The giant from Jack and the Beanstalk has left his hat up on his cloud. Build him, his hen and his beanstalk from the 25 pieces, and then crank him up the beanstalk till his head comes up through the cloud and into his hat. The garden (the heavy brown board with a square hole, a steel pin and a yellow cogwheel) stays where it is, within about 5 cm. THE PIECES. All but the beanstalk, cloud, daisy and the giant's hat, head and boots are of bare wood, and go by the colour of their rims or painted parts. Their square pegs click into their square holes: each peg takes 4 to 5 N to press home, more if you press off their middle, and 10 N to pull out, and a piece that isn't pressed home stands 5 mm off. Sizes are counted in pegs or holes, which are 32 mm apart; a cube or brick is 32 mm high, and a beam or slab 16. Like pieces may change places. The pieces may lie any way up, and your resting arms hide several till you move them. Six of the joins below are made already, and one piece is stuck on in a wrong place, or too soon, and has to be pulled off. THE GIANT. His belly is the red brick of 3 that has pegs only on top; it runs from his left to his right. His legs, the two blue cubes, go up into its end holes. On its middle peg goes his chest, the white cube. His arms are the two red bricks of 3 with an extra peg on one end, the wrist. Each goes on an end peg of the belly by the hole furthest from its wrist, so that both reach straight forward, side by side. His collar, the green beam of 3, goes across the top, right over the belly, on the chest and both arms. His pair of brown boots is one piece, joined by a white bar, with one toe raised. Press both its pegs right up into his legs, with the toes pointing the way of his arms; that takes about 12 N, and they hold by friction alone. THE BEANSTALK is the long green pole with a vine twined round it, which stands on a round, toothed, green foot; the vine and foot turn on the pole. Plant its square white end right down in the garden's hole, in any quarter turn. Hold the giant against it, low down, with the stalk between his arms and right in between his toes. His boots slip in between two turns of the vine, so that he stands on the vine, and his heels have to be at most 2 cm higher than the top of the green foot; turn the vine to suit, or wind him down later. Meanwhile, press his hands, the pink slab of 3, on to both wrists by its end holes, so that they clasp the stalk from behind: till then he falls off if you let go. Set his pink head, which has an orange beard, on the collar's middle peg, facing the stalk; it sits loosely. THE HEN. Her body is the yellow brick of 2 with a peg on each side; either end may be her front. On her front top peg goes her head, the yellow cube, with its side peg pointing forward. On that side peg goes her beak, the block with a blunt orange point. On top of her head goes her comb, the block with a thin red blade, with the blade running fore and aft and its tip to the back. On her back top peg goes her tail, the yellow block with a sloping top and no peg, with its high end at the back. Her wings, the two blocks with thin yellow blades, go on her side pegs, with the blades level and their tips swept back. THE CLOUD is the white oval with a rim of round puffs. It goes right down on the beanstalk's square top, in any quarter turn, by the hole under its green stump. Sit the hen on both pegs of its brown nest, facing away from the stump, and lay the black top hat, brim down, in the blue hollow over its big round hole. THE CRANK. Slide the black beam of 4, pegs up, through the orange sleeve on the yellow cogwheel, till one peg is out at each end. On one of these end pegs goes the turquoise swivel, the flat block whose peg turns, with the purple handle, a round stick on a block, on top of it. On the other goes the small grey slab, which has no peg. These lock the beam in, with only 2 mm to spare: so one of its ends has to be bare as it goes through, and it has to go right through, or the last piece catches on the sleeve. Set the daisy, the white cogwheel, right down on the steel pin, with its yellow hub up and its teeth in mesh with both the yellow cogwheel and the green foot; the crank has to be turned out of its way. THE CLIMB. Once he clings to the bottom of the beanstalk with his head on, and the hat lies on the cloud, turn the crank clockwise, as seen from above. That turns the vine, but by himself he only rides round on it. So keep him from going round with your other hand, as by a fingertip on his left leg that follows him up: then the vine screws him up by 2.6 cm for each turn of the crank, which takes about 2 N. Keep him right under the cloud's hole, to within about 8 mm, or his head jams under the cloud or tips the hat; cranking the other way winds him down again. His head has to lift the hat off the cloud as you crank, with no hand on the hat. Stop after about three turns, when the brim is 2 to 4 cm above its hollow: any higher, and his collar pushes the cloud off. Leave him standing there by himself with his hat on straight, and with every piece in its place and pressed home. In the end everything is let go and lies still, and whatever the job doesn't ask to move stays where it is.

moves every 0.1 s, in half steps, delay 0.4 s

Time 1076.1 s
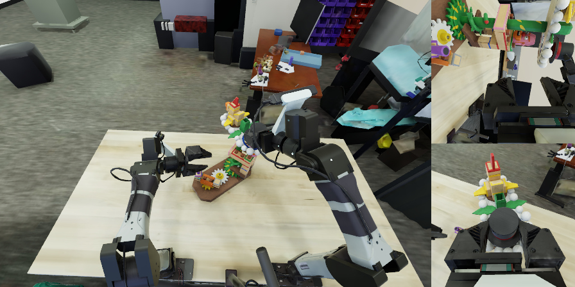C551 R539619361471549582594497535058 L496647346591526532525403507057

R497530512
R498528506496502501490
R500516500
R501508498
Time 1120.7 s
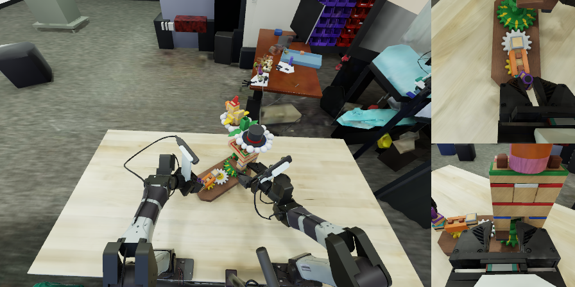C551 R533678360444519581582500557047 L486686345557571541558500419018

R501496502 L509498563506500500500
R501496502 L518498563
R502496501 L522498562
R502496501 L529498558
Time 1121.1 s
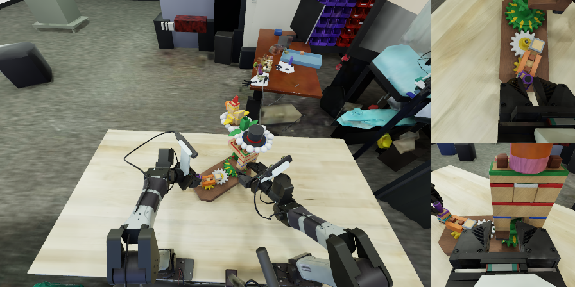C551 R533678360444519581582500557047 L484686351556572541559500419018

R502496501 L534498555
R503496503 L540498549503498497500
R503496503 L545498546
R503496503 L549498539
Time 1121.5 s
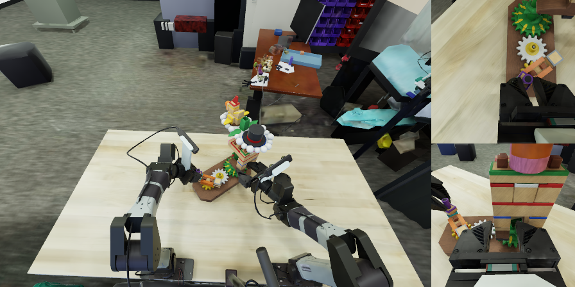C551 R533677360444519581582500557047 L485686357555572542559501419018

R503496503 L553498534
R503496503 L558498524
R503496503 L561498519500500494500
R503496503 L562498509500502494500
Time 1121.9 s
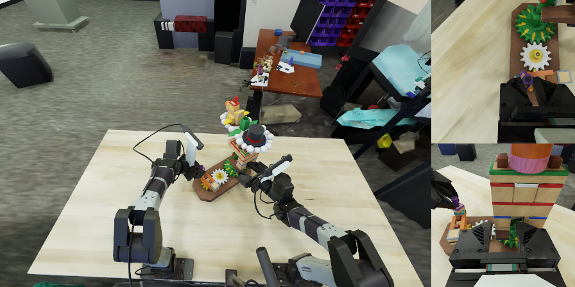C551 R533677360444519580582500557047 L488686362554572543560503420018

R503496503 L566498502498502491500
R503496503 L565500491496504491500
R503494503 L565500483497504489500
R503494503 L564500472495506488500
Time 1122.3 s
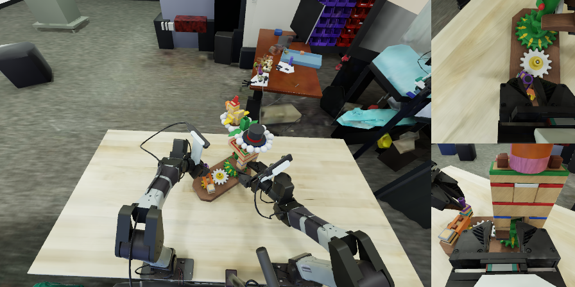C551 R533676360444519580582500557047 L493686364552573545561505421018

R501494502 L560500463495506488500
R501494502 L550500456494506490500
R501496502 L544502448493504490500
R503496503 L535502443490504491500
